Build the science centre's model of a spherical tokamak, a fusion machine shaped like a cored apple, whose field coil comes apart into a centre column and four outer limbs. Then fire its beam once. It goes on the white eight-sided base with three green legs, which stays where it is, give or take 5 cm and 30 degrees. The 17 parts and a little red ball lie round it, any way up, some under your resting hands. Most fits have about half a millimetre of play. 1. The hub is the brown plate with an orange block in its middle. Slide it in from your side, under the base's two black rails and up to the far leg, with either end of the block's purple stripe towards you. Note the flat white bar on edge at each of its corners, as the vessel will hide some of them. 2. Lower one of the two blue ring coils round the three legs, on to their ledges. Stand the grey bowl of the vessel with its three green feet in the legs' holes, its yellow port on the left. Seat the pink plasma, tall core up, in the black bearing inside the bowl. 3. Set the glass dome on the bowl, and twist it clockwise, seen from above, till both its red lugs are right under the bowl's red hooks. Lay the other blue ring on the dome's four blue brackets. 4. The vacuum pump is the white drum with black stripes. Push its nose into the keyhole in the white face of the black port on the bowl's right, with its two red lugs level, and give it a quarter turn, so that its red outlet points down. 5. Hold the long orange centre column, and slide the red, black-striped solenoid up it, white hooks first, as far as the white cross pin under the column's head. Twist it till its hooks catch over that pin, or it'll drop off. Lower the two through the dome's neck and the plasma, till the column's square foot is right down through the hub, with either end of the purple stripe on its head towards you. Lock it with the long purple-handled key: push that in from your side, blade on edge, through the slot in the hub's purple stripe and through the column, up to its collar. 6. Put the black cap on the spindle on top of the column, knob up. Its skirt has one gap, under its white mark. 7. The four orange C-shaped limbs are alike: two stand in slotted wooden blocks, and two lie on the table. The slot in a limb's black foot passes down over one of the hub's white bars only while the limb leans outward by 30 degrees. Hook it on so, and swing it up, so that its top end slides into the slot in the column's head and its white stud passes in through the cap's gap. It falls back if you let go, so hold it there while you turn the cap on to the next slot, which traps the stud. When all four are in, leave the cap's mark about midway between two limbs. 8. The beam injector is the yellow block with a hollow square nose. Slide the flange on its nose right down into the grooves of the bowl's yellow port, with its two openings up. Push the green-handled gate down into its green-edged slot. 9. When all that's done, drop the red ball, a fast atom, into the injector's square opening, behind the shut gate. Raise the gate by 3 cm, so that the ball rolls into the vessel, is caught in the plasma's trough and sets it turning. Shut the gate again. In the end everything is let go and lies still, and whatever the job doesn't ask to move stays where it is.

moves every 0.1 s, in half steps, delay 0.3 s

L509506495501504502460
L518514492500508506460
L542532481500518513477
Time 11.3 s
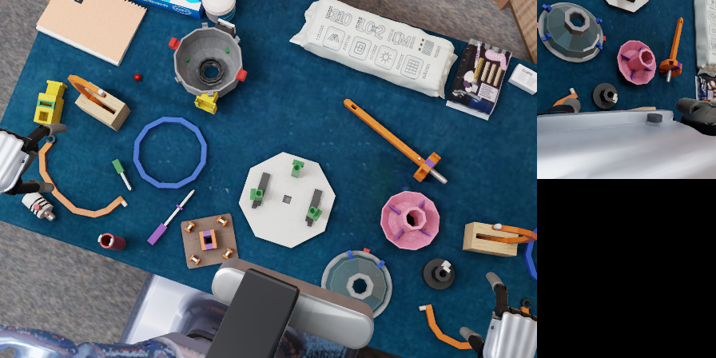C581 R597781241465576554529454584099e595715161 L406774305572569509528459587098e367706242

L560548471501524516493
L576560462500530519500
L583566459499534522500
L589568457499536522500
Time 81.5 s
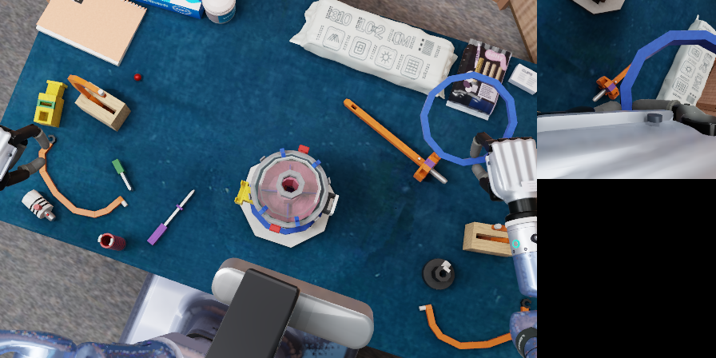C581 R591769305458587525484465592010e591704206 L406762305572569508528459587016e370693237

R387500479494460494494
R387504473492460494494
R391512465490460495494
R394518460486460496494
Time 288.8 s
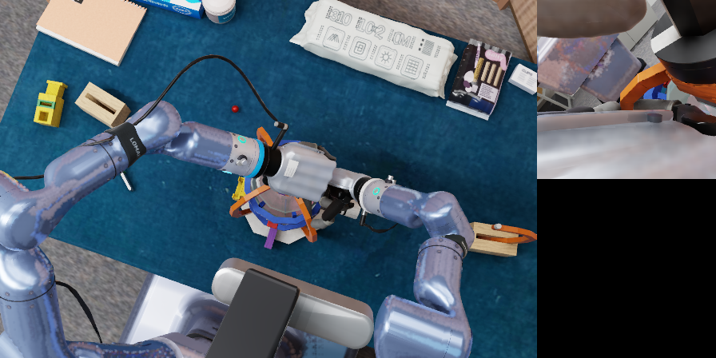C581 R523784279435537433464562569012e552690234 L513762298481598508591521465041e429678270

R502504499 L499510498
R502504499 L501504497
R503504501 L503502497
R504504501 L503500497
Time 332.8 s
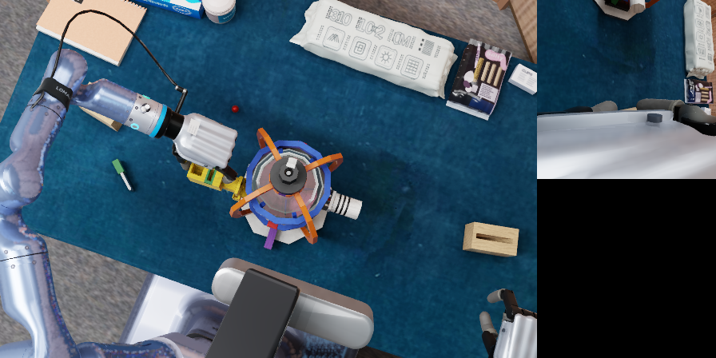C581 R597769241465576555529453584019e596704175 L474785302485586452595500469063e412716284

L500502500
L501502502
L499506503501500502490
L499508503
L500508500
L502506499
L504504499
L504504499
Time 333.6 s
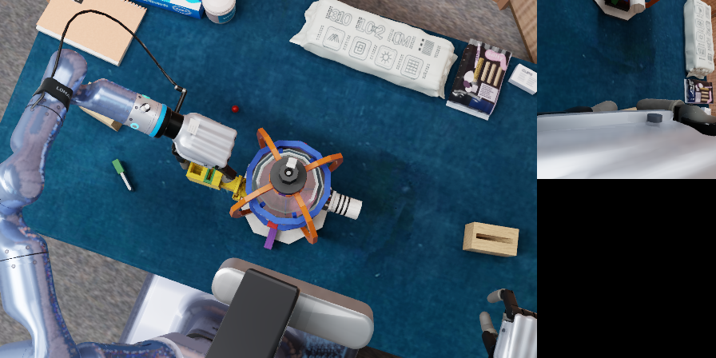C581 R597769241465576555529453584019e596704175 L474786303484586452595501469063e412716284

L504506499
L502510499
L500512500
L499514498
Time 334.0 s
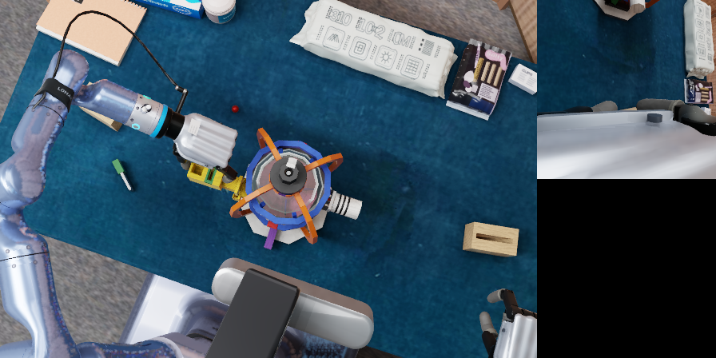C581 R597769241465576555529453584020e596704175 L474787302484586452595501469063e413716284

L500516500
L500520500
L498518501
L500516500
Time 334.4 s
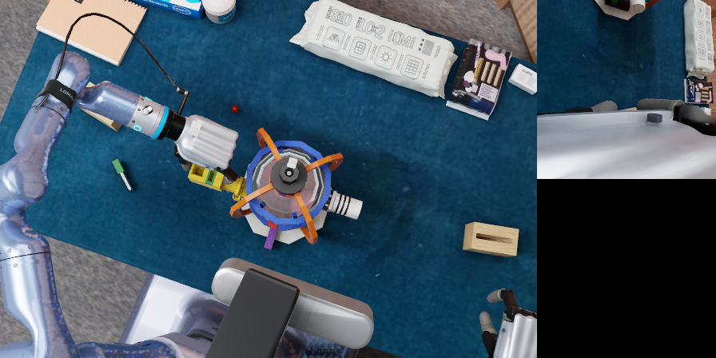C581 R597769241465576555529453584020e596704175 L474789302484586452595501469063e413718284

L500514500e504502501
L500514500
L500510500
L500506500
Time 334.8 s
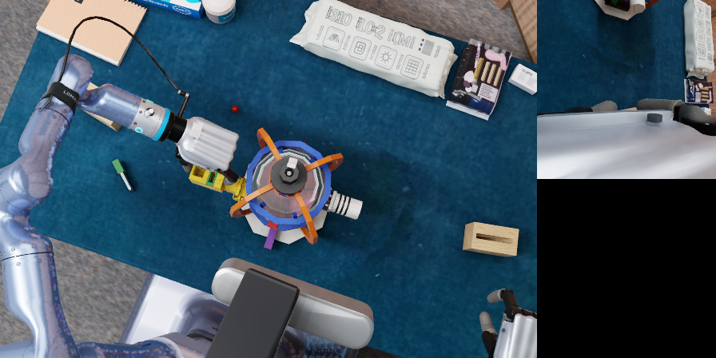C581 R597769241465576555529453584020e596704175 L474792302484586452595501469063e414721284

L500506500
L500506500
hold
hold
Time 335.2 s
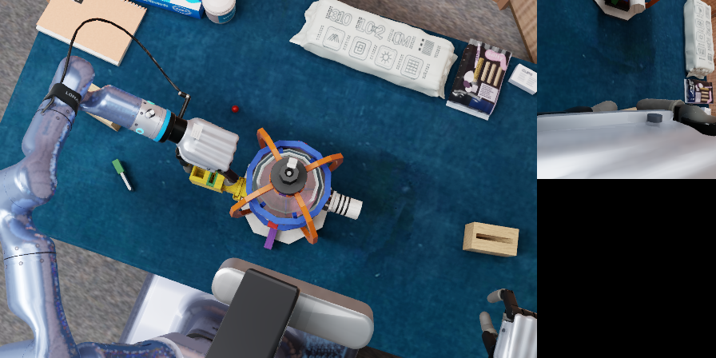C581 R597769241465576555529453584020e596704175 L474794302484586452595501469063e415722285

hold
L500502500503500501522
L500502500503500501522
L500502500500500500517
